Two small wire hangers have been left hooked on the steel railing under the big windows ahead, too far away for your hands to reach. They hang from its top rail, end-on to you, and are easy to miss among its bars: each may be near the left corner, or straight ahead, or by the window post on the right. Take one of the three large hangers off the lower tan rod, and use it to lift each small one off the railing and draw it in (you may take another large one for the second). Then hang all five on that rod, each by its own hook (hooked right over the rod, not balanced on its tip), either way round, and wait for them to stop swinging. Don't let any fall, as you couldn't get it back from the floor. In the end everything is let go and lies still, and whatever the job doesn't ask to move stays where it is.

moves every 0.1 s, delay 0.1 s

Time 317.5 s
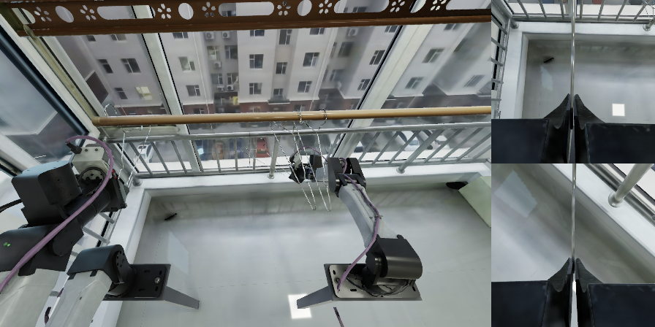C551 R560731410442560555570502572002 L417616319494550587600503505003

R500477517504500500498 L500518492494501501498
R500473515503500500498 L500517492495501501498
R500467515 L500516492495501501498
R500461515502500500498 L500516492495501501498
R500453520504500500498 L500517493494501501498
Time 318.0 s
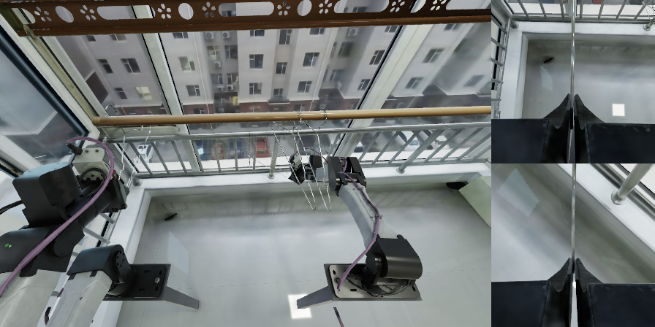C551 R560731408442561553570504572002 L417616319494550587600503505003

R501449524505500500498 L500515493494501501498
R501449523505500500498 L500510495496501501498
R501454520505500500498 L500505497
R500459516504500500498 L500502499
R500465515504500500498
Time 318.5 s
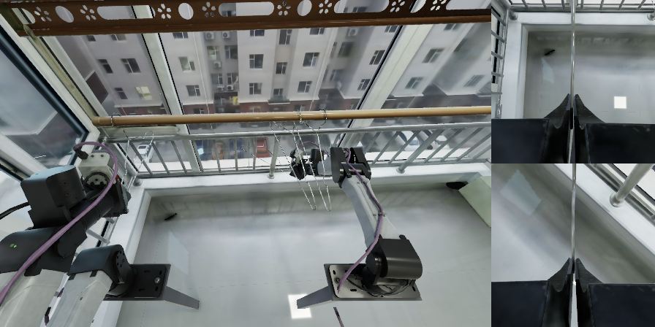C551 R560722409442562553570504572002 L417620317495554584600504504003

R500469515504500500498
R500470517505500500498
R501471517505500500498
R500471518505500500498
R501471518505500500498
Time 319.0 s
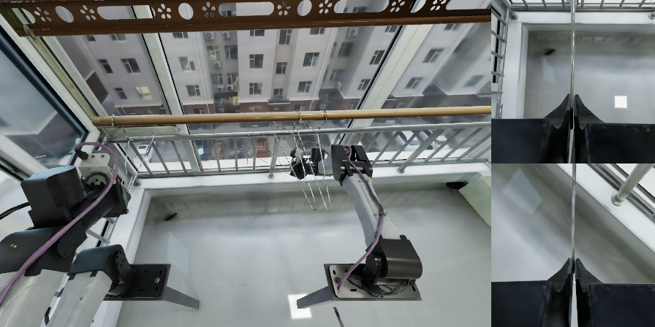C551 R560721409442562552570505572002 L417620317494554584600504504003

R501471518505500500498
R500473518505500500498
R500478516505500500498
R500487510504500500498
R500496504
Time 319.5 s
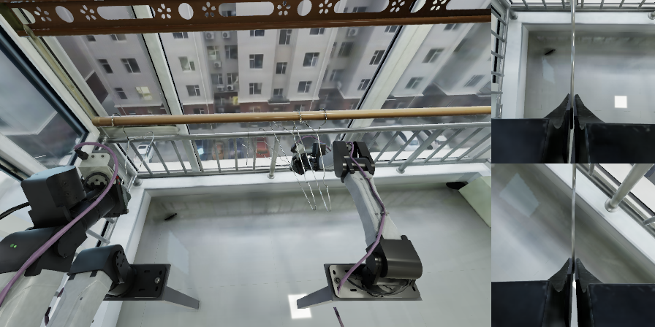C551 R561714413442560555570502572002 L417620317494554584600504504003

hold
R499502499
hold
hold
R500500502
